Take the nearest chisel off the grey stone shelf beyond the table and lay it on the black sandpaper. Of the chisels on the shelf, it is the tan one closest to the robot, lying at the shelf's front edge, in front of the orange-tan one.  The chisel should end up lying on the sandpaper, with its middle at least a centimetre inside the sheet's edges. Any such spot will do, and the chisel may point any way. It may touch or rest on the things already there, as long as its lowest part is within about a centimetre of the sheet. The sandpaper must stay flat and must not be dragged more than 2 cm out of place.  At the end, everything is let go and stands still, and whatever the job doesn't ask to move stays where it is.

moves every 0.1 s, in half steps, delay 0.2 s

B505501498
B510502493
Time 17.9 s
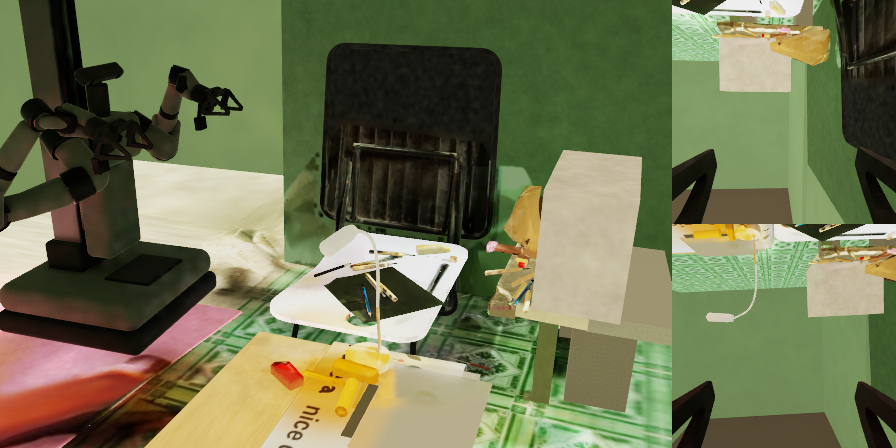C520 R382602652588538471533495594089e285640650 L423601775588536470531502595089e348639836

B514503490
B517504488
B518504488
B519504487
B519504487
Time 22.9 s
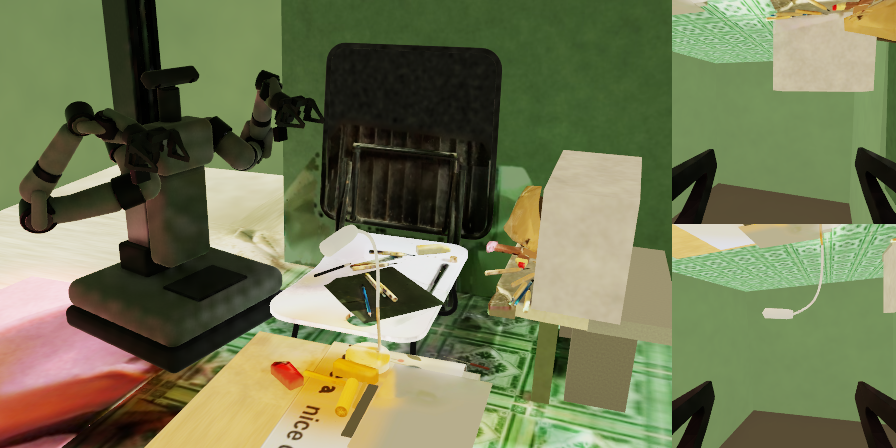C520 R407602622575538445561495579089e315640651 L485601726575536444559502581089e433639808

B519503487
B519503487
B519502487
B519502488
B519502488
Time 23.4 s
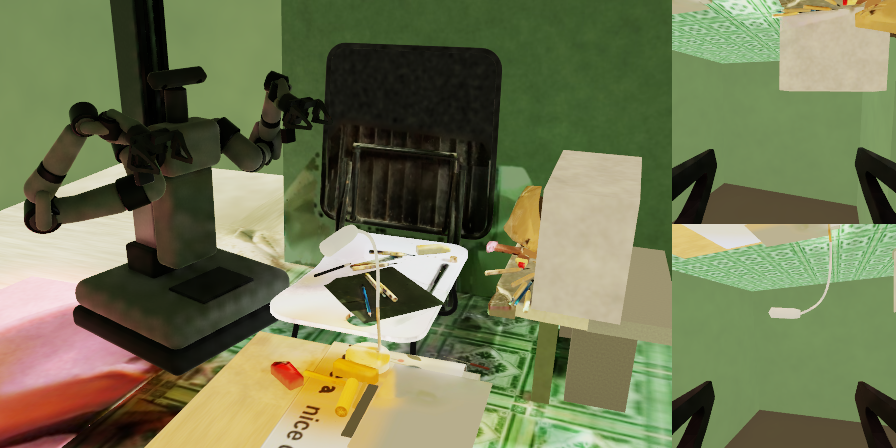C520 R410602619573538443563495577089e318640651 L491601720573536442562502579089e441639804

B519503488
B519503487
B519503487
B519503487
B519503487
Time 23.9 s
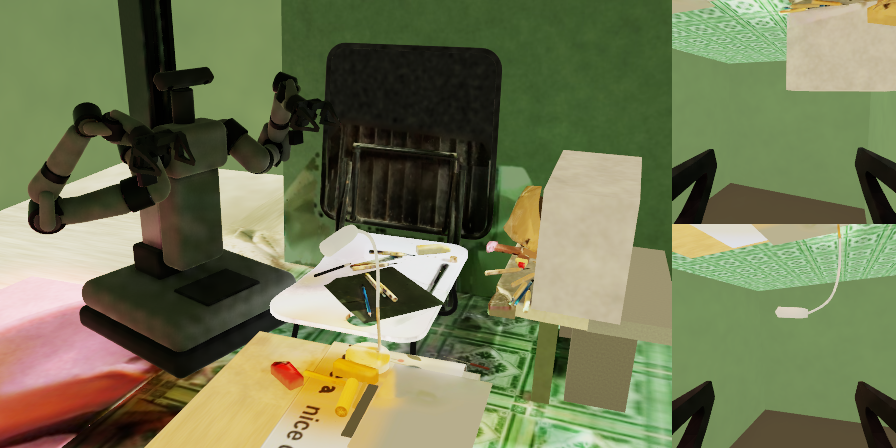C520 R411602615571538440566495575089e321640650 L496601714571536439564502577089e449639799

B519503488
B519503488
B519503488
B519503487
B519503487
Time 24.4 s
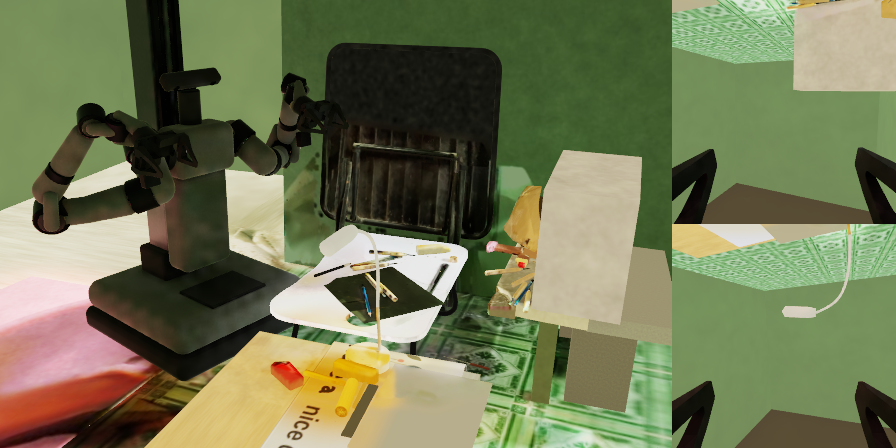C520 R413602611569538438568495573089e324640649 L501601707569536437567502574089e457639794

B519503487
B519503488
B519503488
B519503487
B519503487
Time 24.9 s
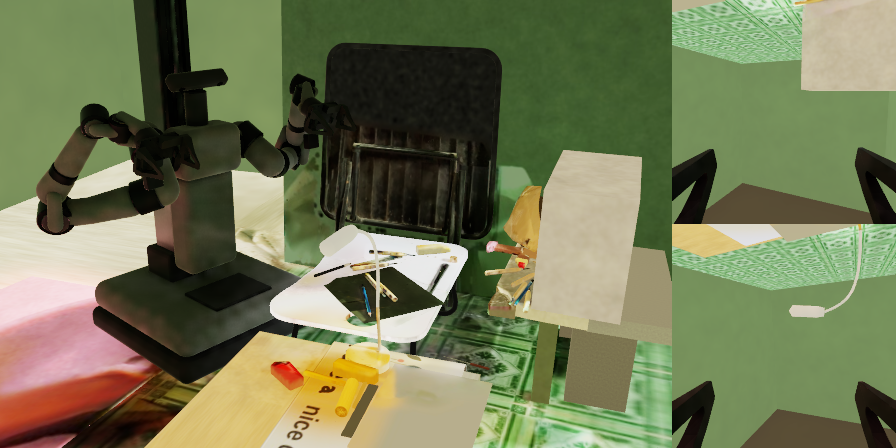C520 R415602607567538436571495570089e327640648 L506601700567536435569502572089e464639788

B519503487
B519503487
B519503488
B519503488
B519503488
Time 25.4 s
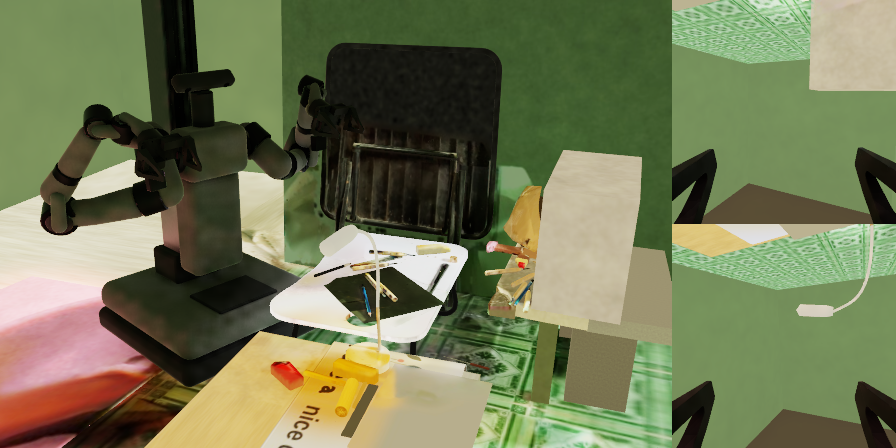C520 R416602603564538434573495568089e330640647 L510601693564536433572502570089e472639783

B519503487
B519503487
B519503487
B519503488
B519503488
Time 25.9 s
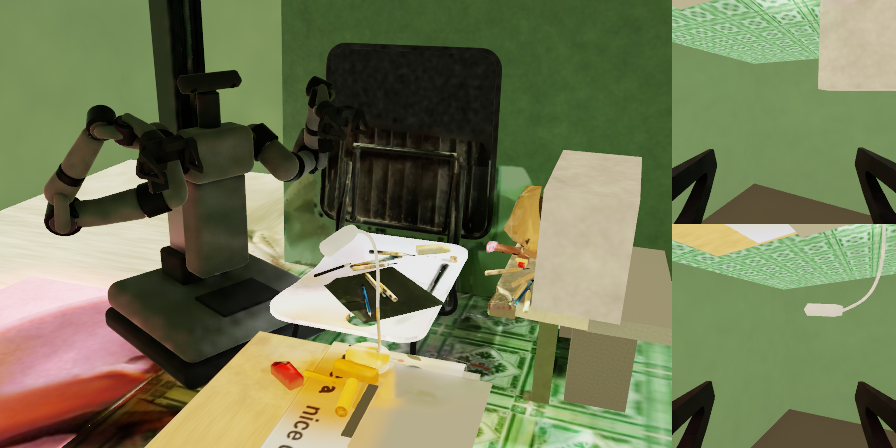C520 R418602599562538431576495565089e333640646 L515601685562536430574502567089e480639776

B519503488
B519503487
B519503487
B520504487
B520504487
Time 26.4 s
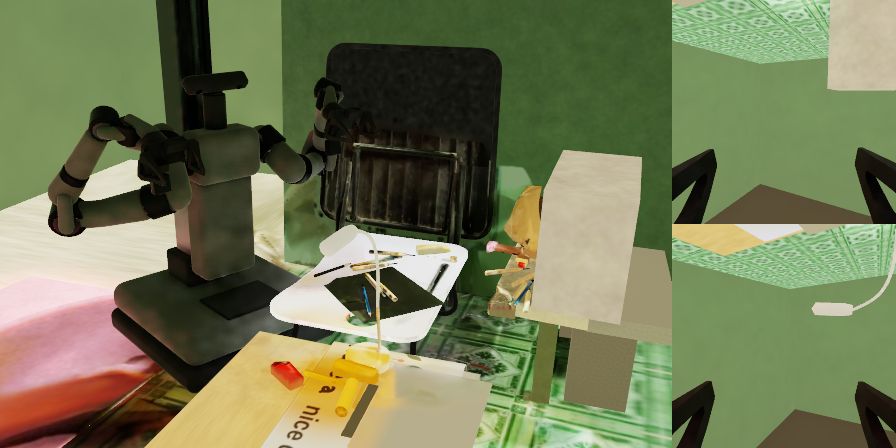C520 R419602596560538429577495563089e336640645 L519601679560536429576502565089e486639771

B520504488
B519503488
B519503488
B519503487
B519503487
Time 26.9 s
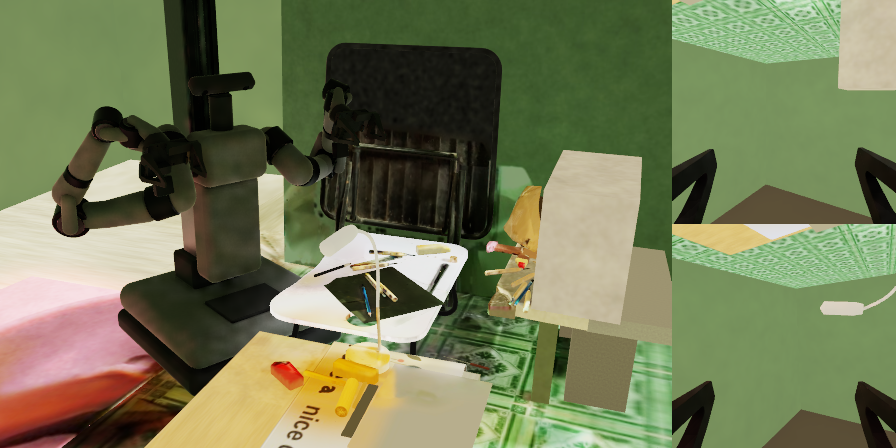C520 R420602592558538428580495560089e339640644 L523601672558536427578502562089e493639764

B514502491
B509501495
hold
hold
hold
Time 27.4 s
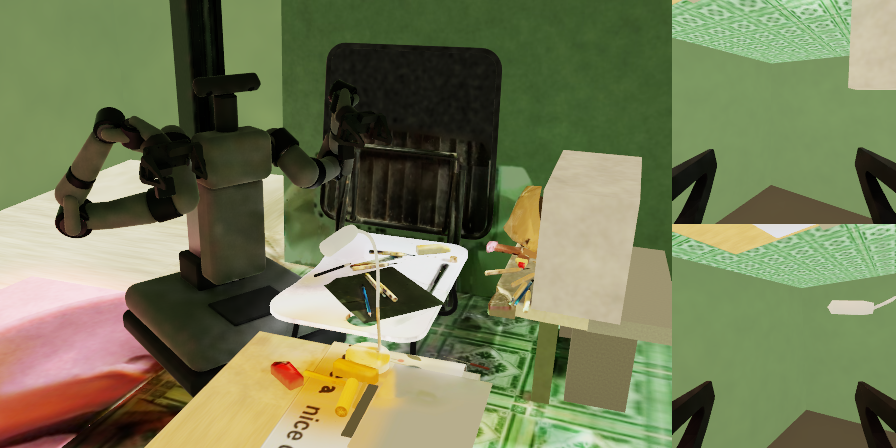C520 R421602588556538426581495558089e341640643 L525601666556536425580502560089e499639759

hold
L518512499502494504500
L538524499504486511500
L557538497505480516491
L562542497507480518491e514498495
L544532498506484512500e513500492
L544522498504484511494
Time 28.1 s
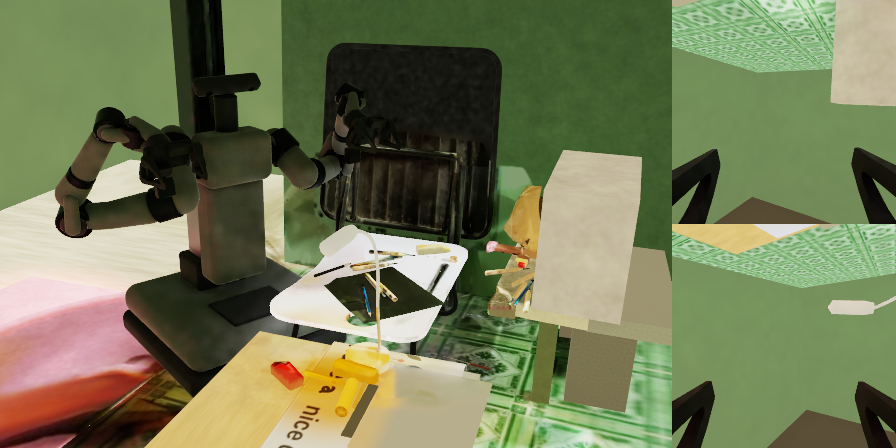C520 R421602588556538426581495558089e341640643 L535608665560545434572507569080e500638759

L554528498505480514494
L557538497506480515500
L552540497506482515493
L557542497507480518493
L554540498508480516500
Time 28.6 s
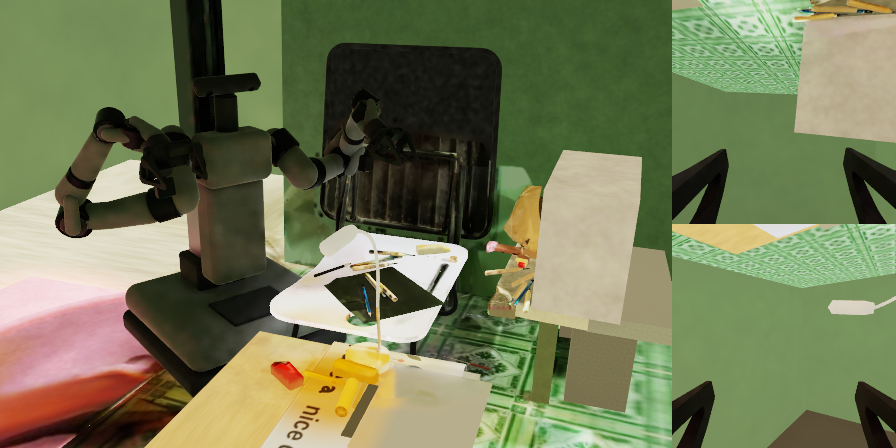C520 R421602588556538426581495558089e341640643 L548615664563554445559512580070e504636758

L552540497508482513493
L557544497508480516493
L553542499508480516500
L551542498506480515493
L554544498506480515493
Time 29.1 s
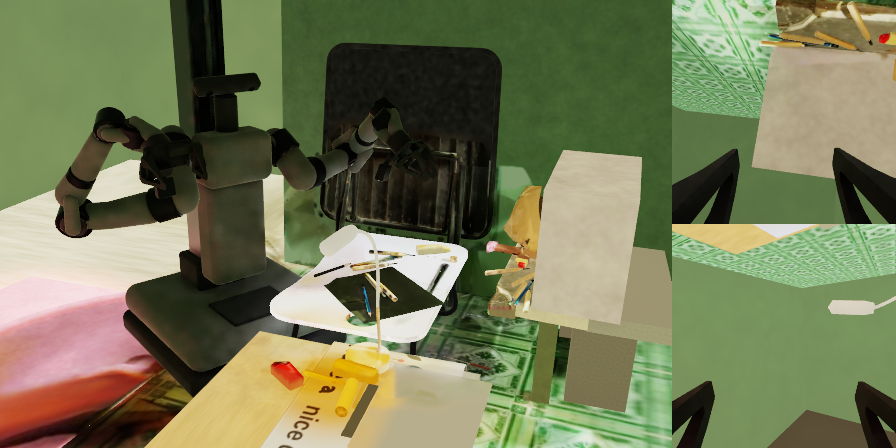C520 R421602588556538426581495558089e341640643 L561624664563566459543514589060e508632756

L552544501506480515500
L550542500506480515494
L552546497508480516494
L548546499509482514500
L548544499509482514493
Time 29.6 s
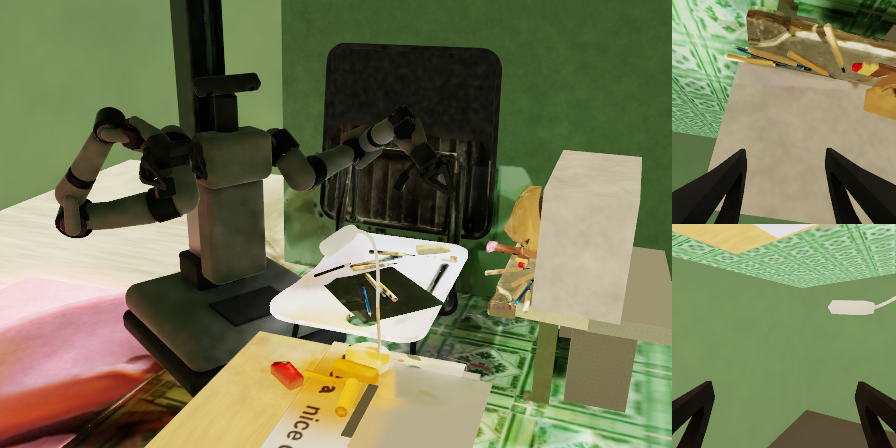C520 R421602588556538426581495558089e341640643 L575634664559576473525515596048e513626753

L552548501508480516493
L547546500506480515500
L542544497505482514500
L545550496506480515500
L542550497505482516500
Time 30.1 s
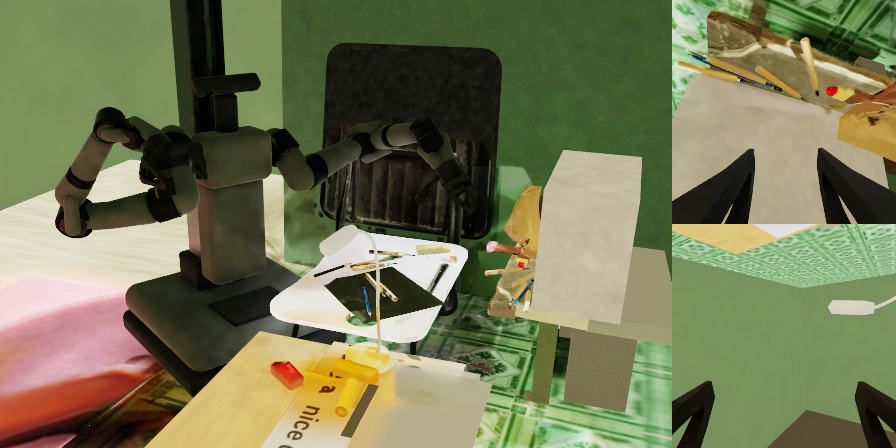C520 R421602588556538426581495558089e341640643 L589647664551585490503510599039e520619745

L539550494505484516500
L539552494505482516500e527444450
L535552496506482515500e524442448
L532528494504488508500
L534512485499492502500
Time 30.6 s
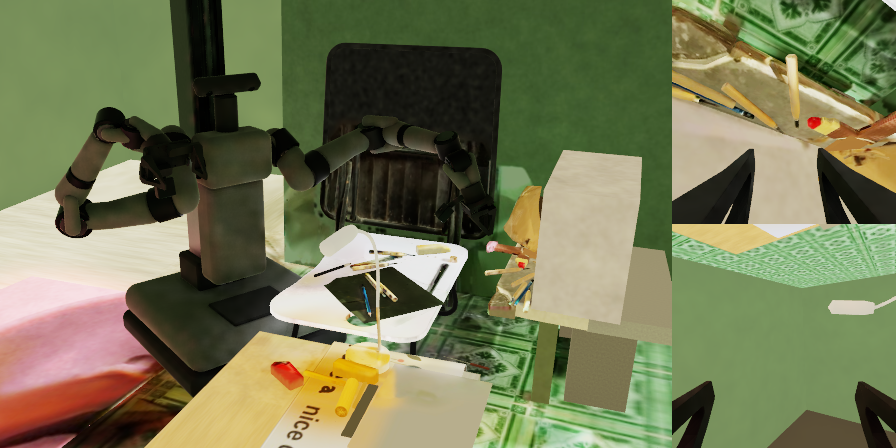C520 R421602588556538426581495558089e341640643 L598662666538593503486502599039e526610736

L521532496502494504500
L512546507505494506500
L507528500502496504500
L505518496
L506518499e504486485
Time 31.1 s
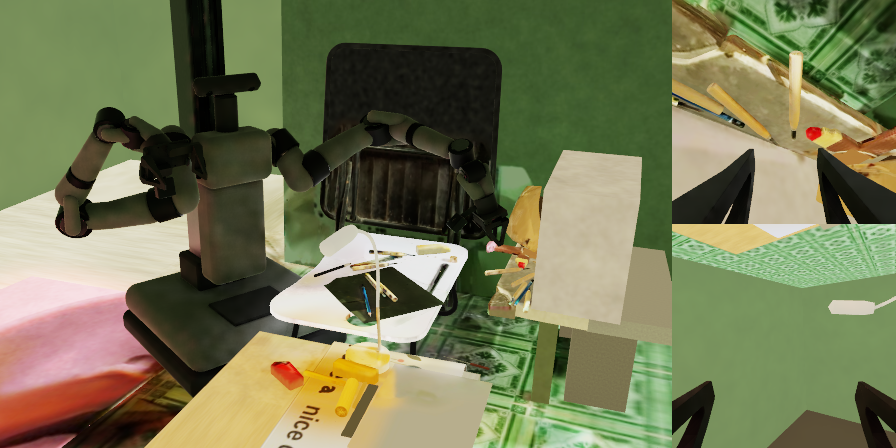C520 R421602588556538426581495558089e341640643 L605667664534594507479500598039e529604726

L505522504e502484484
L504514498
L505504486
L506508495
L504514501
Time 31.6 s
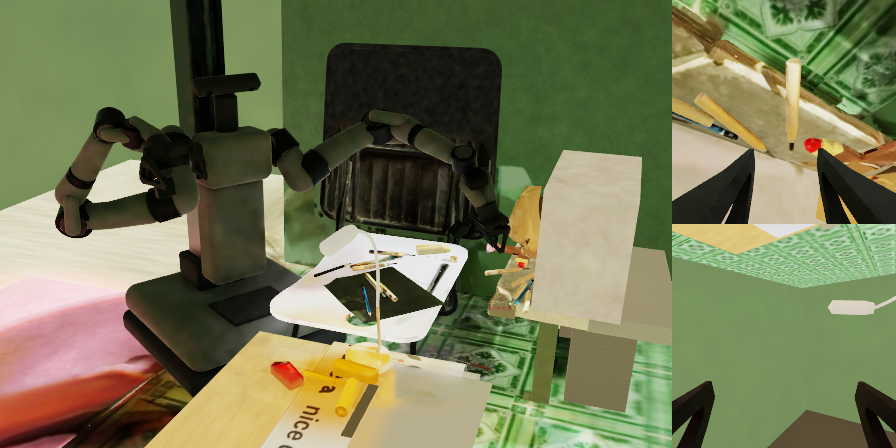C520 R421602588556538426581495558089e341640643 L607672665534594507479500598039e529602723

L498512499
L500506497e500490493
L498504496e499490494
L498498496
L499496494
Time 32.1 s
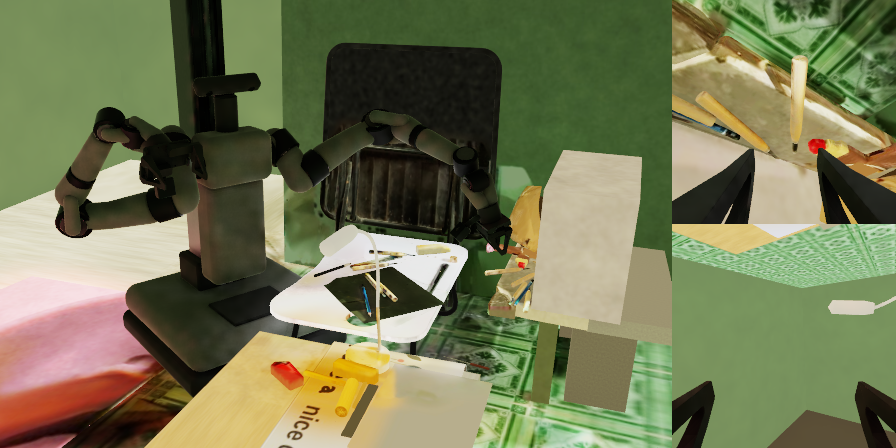C520 R421602588556538426581495558089e341640643 L607674665534594508478500598039e529602721

L498498496
L498500496
L498500496
hold
hold
hold
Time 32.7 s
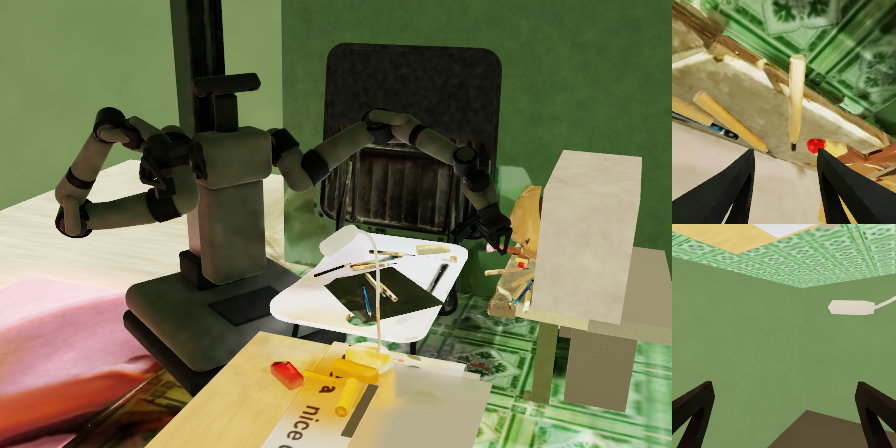C520 R421602588556538426581495558089e341640643 L607674665534594507478500598039e529602721

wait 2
L504512505
L509524512
L511540518
L514550521
L514554518e504508468
L514556518e504508461
L510542510
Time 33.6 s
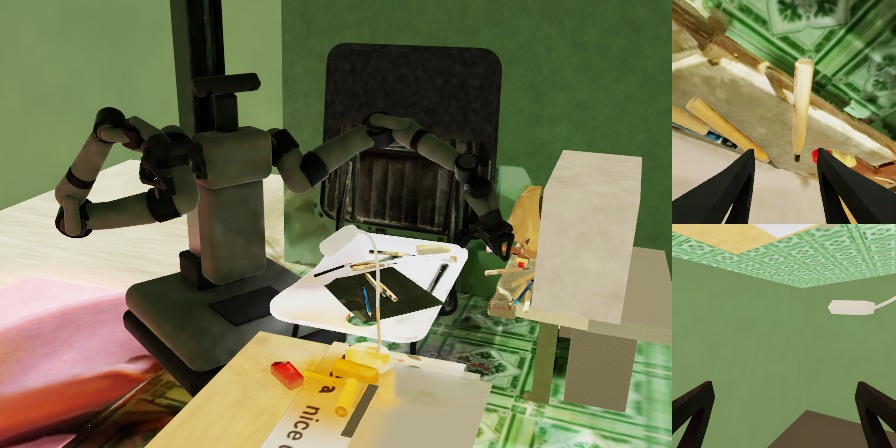C520 R421602588556538426581495558089e341640643 L610680666534594505479503598039e530604719

L508532506
L505524506
L502520507e499498474
L500514503e500492473
L505506504
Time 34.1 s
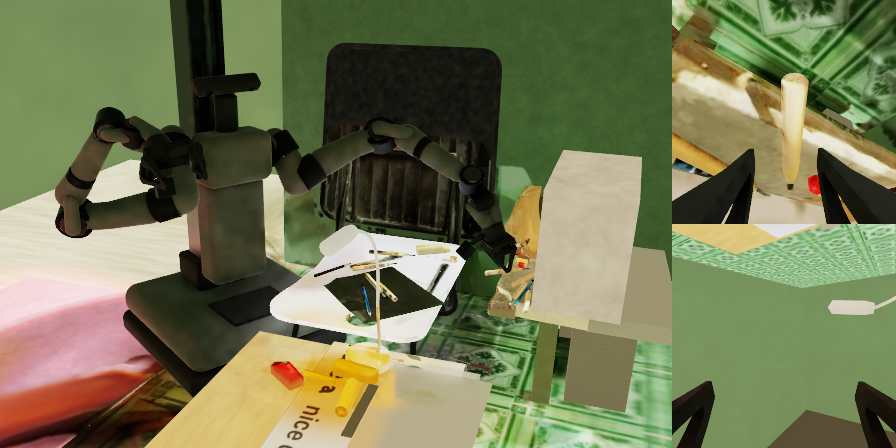C520 R421602588556538426581495558089e341640643 L612689668534594506478502598039e530606713

L504500498500500500460
L503500502500498500460
L498506506502500501476
L498506506502500501489
L500506507502500501490
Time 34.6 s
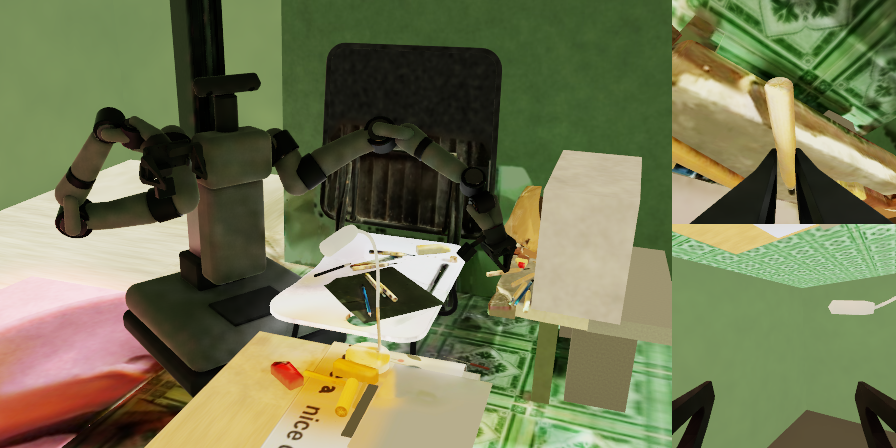C520 R421602588556538426581495558089e341640643 L613689668534594506478501598011e530605710

L500506507502500501490
L498496506
L498486503
L493462500e496462502
L490444500e493446510
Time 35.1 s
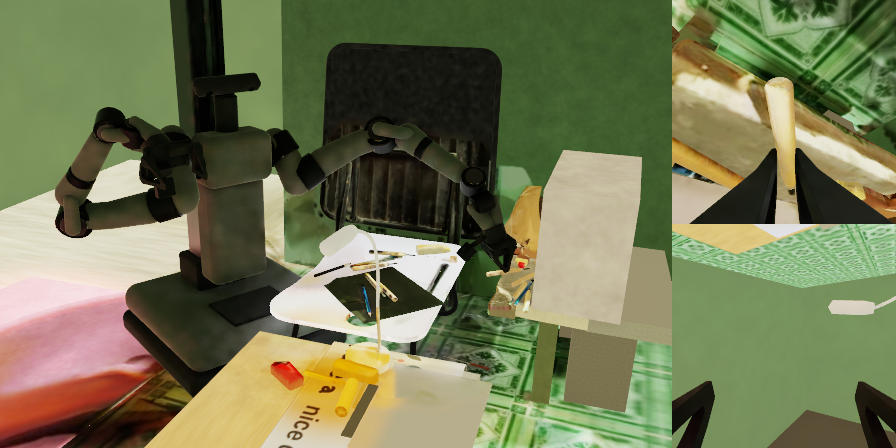C520 R421602588556538426581495558089e341640643 L613688668534594506478501598011e530604710

L479430492
L467426490
L472448497
L484470498
L489486502
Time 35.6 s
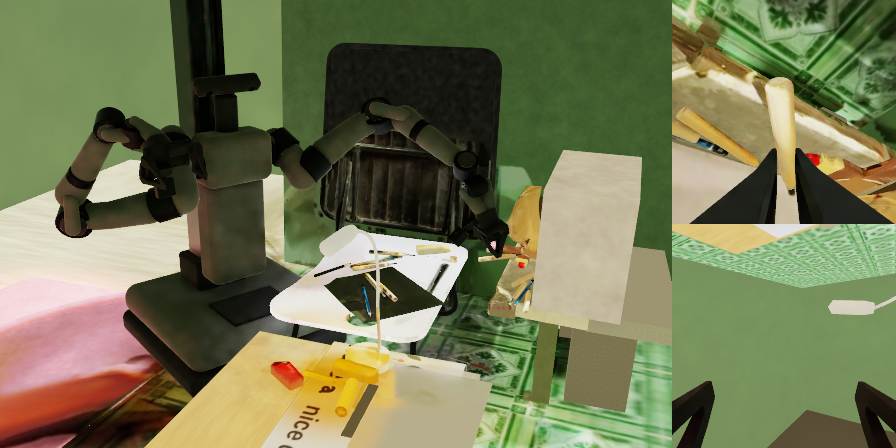C520 R421602588556538426581495558089e341640643 L606677667533594507479501598011e528592715

L488492503
L490486503
L489486502
L490488500
L494490501
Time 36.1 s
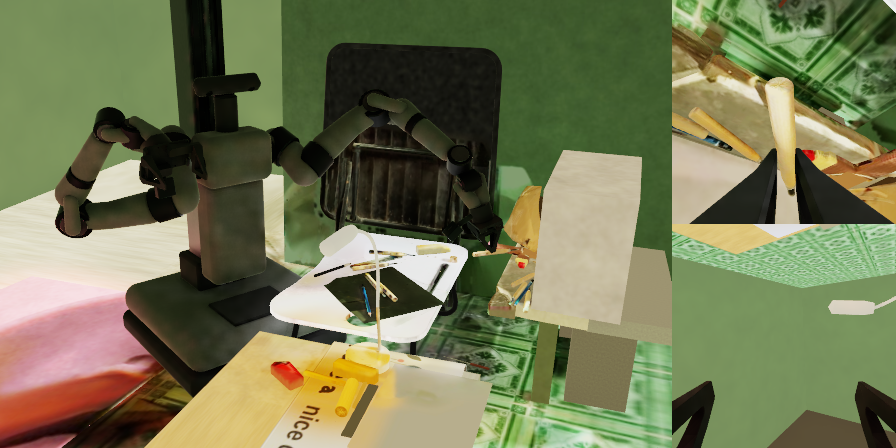C520 R421602588556538426581495558089e341640643 L602674667533594506479501598011e527588718

L499492502
L502496504
hold
hold
hold
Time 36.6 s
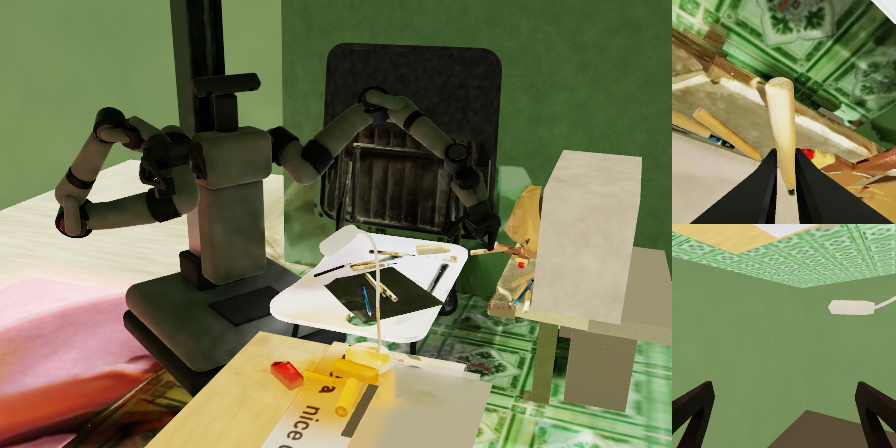C520 R421602588556538426581495558089e341640643 L601673667533594506479501598011e526586719

hold
hold
hold
hold
hold
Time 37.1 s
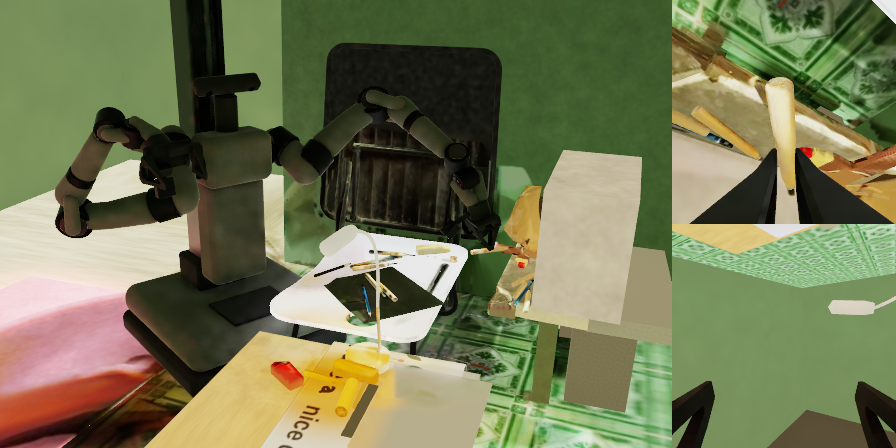C520 R421602588556538426581495558089e341640643 L601673667533594506478501598011e526586719

L481500496500510500490
L460500493500518500490
L440498483497528500490
L436492479497532498490
L460490483496520499490
L462490481496520499490
L448494483497528498490
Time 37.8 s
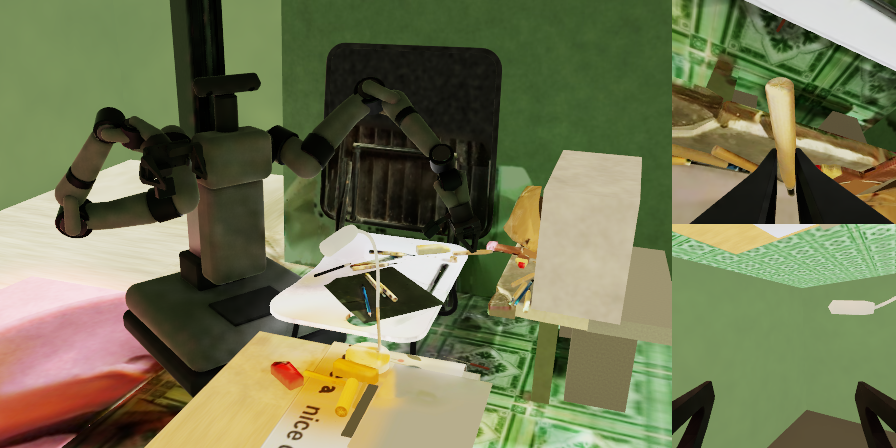C520 R421602588556538426581495558089e341640643 L589674666534594502497499600011e523580723

L445500484499524502490
L451498486500524500490e489484512
L445496487500530497490e484480511
L445502484497524500490
L450504487497524500490
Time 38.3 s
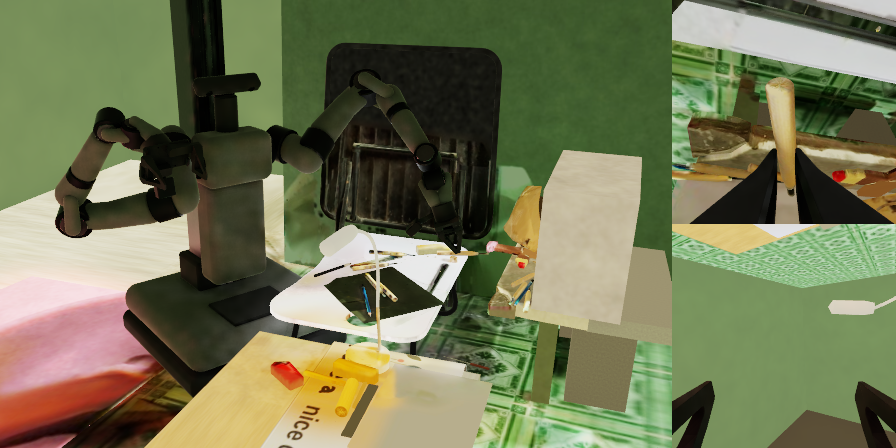C520 R421602588556538426581495558089e341640643 L575674663534594493521499598011e520575725

L445504487498528499490
L448504489499524502490
L454506491500524500490
L447512491501528498490
L447514491500522500490
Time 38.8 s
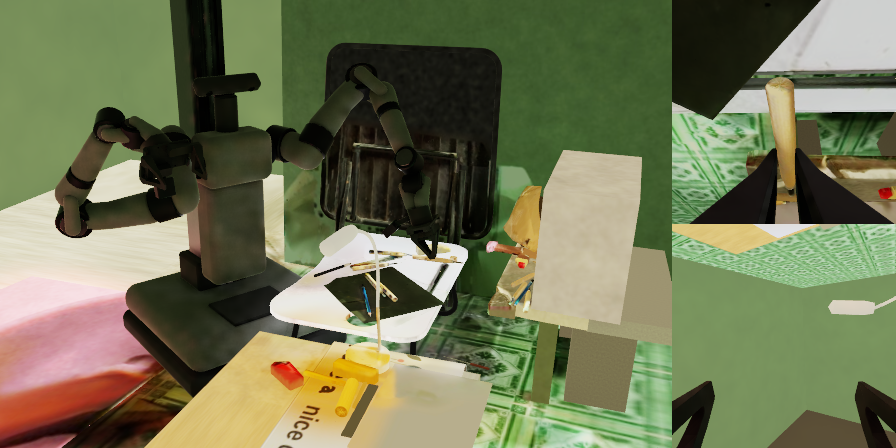C520 R421602588556538426581495558089e341640643 L562676661531594486540501592011e518571726

L455520494500522500490
L450526490498530499490
L455526494500524503490e508514506
L464536501502516504490e514526508
L475538496500514500490
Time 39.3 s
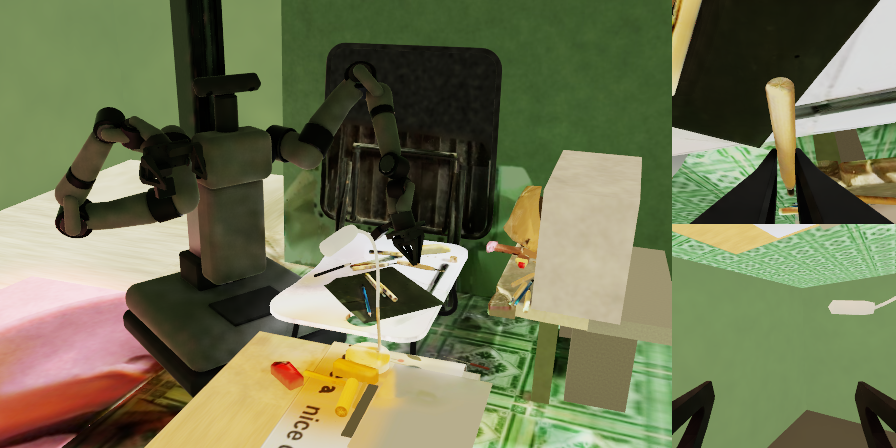C520 R421602588556538426581495558089e341640643 L550680658529593478560500580011e517571726

L473540500502514501490
L479528502500510503490
L490520497
L494522495
L491526498e513532512
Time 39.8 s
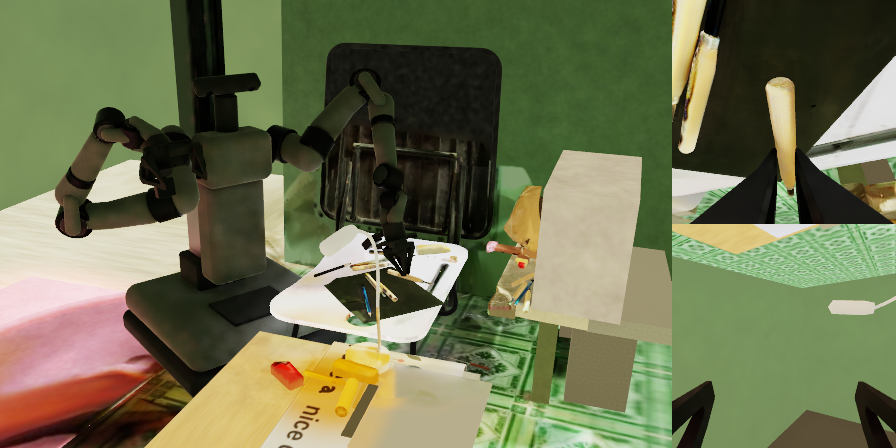C520 R421602588556538426581495558089e341640643 L545688658526594477568499573011e520576727

L496522499e512532514
L496518499
L498514503
L500514503
L503516502
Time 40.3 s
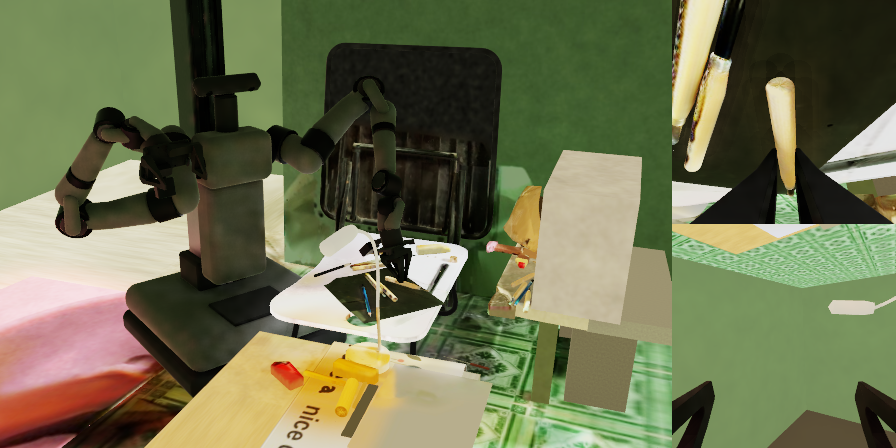C520 R421602588556538426581495558089e341640643 L543692657525594475569501573011e523581729

L504516501
L506508499e506518509
L504506501e503516510
L506504499
L506504502
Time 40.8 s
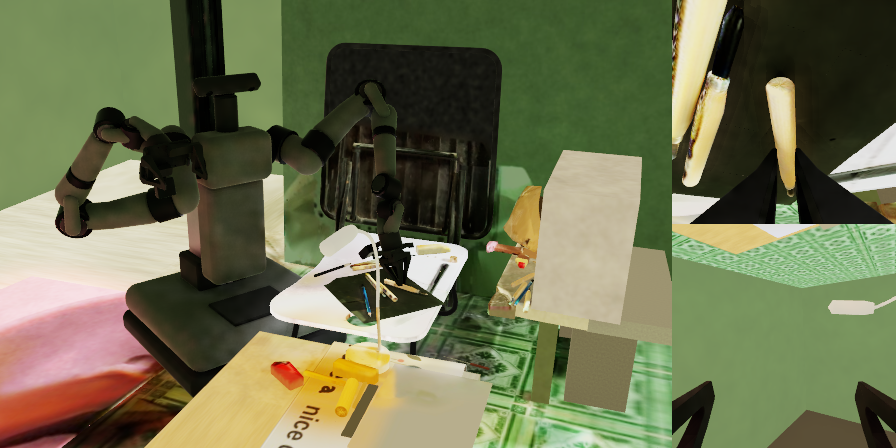C520 R421602588556538426581495558089e341640643 L542694657525594476569500572011e523583729

L506502502
L505504504
L505504504
L503504502
L502504504
hold
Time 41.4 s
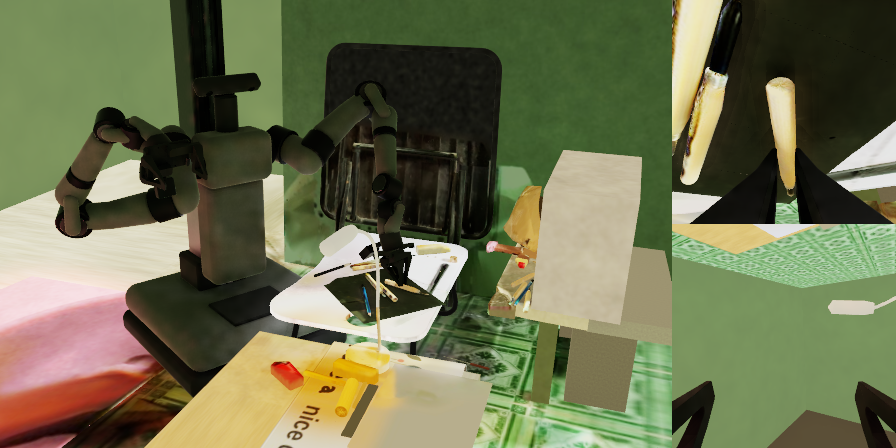C520 R421602588556538426581495558089e341640643 L543694657525594475569501572011e524584730

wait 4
L500502503503498500520
L500502503503498500520
L500502503500500500516
L495498496
L495496496
L498494496
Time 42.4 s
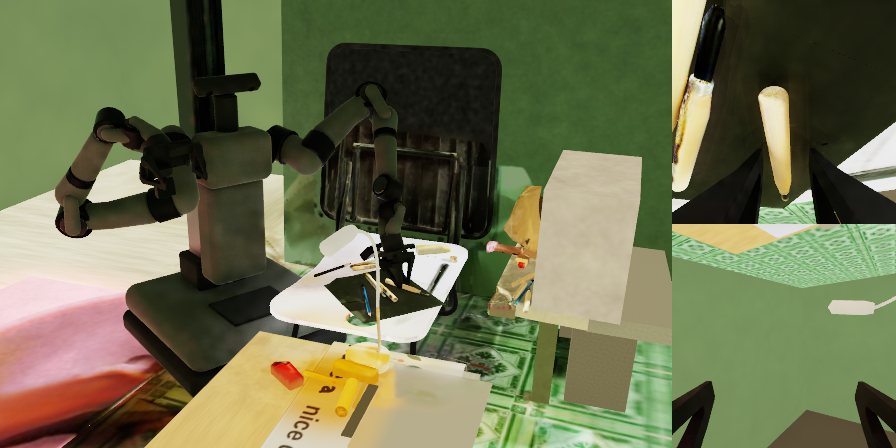C520 R421602588556538426581495558089e341640643 L543695658525594476568500573029e524585730

L501496496
L500488497
L498480499
L498456499
L494438501
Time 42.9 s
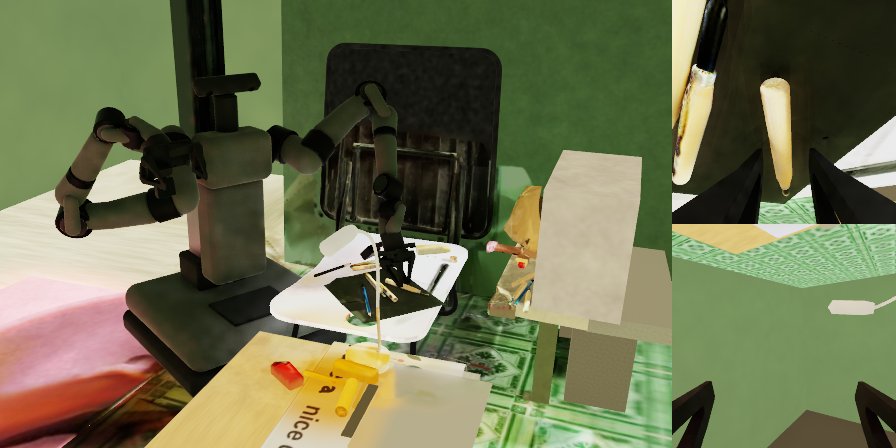C520 R421602588556538426581495558089e341640643 L544693657526593475568500573029e523583730

L498422499
L501416498e462444514
L500428500e467460518
L498440499
L496470499
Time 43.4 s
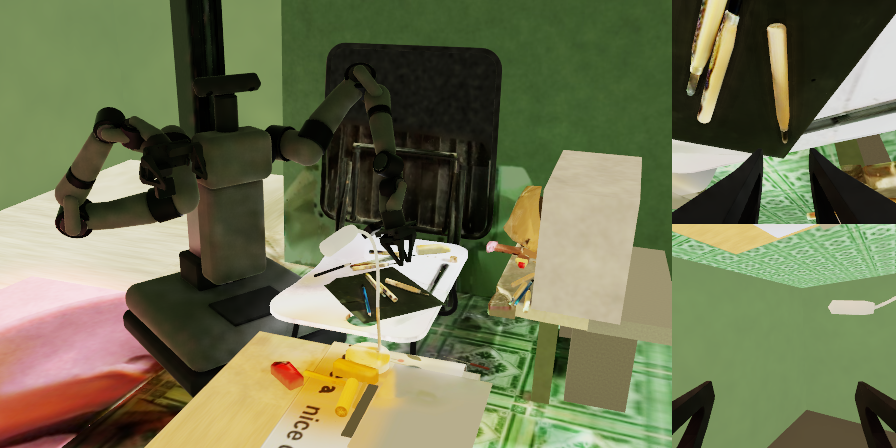C520 R421602588556538426581495558089e341640643 L544677658526594476568500573029e516571731

L494492501
L493502502
L493502502
L495504504
L498502503
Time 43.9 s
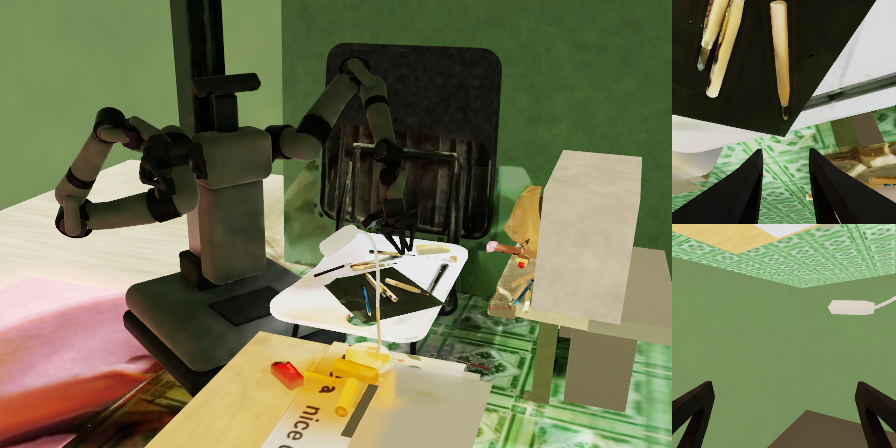C520 R421602588556538426581495558089e341640643 L544671657526593475569500573029e513568732

hold
hold
hold
hold
hold
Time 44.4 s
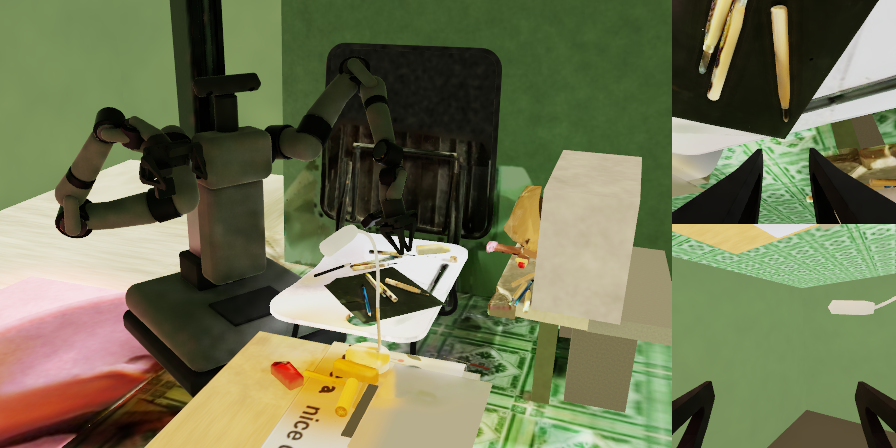C520 R421602588556538426581495558089e341640643 L544671657526593475569500573029e513568732

hold
hold
hold
hold
hold
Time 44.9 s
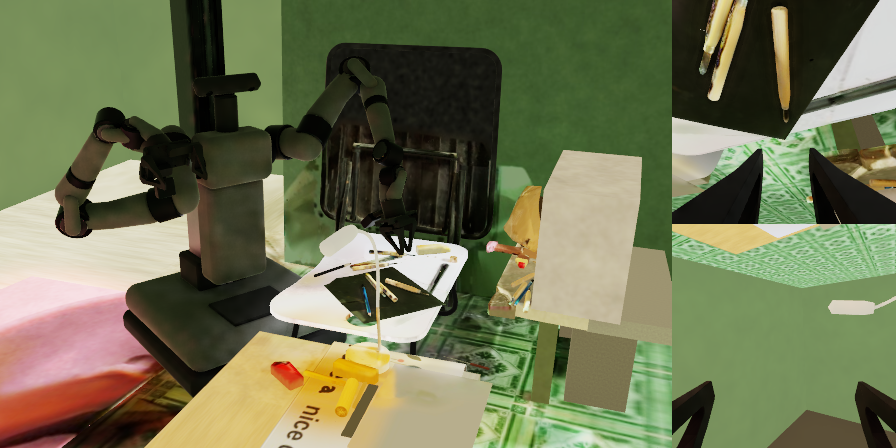C520 R421602588556538426581495558089e341640643 L544671657526593475569500573029e513568732

hold
hold
hold
hold
hold
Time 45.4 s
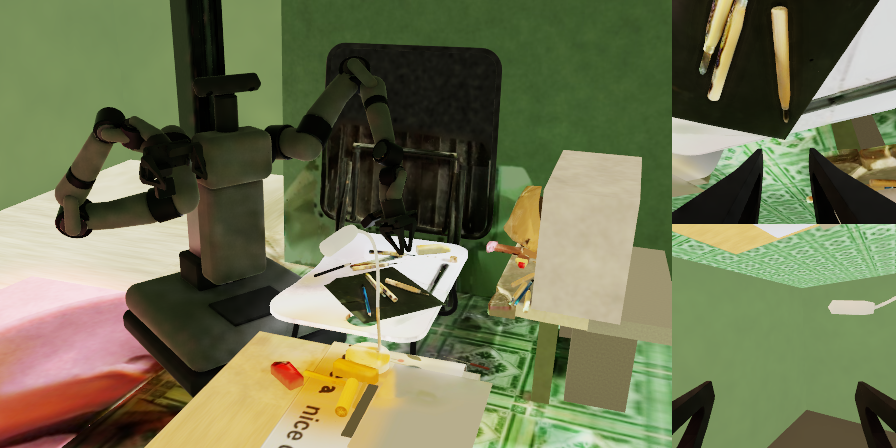C520 R421602588556538426581495558089e341640643 L544671657526593475569500573029e513568732

done
